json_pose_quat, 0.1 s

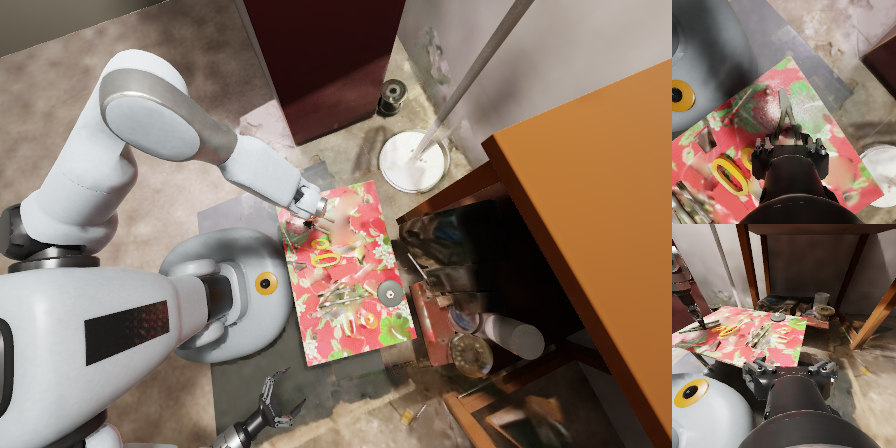R 300 -317 135, 78 23 -59, 29 -96 0, 102. L 454 204 14, 0 0 -100, 57 82 0, 62. Camera 504 40 888, 4 14 -99, 97 -23 0
{"right": {"position": [0.300, -0.317, 0.135], "rotation": [0.066, -0.881, -0.128, -0.450], "gripper": 0.102}, "left": {"position": [0.454, 0.204, 0.014], "rotation": [0.002, -0.296, -0.955, 0.000], "gripper": 0.062}}

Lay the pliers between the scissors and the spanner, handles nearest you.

{"left": {"position": [0.454, 0.204, 0.040], "rotation": [0.002, -0.296, -0.955, 0.001], "gripper": 0.021}}
